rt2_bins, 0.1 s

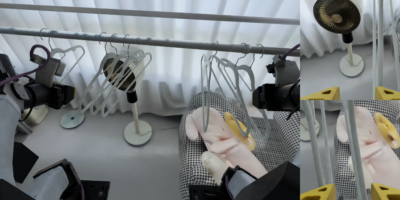R 223 -333 210, 63 -4 -78, -3 -100 3, 30. L 256 270 203, 80 -24 -55, -31 -95 -3, 28. Camera -113 -17 568, 67 4 -74, 4 -100 -1

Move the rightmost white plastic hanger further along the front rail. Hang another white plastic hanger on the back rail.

0 127 123 127 128 128 129 173 125 117 126 126 123 125 175
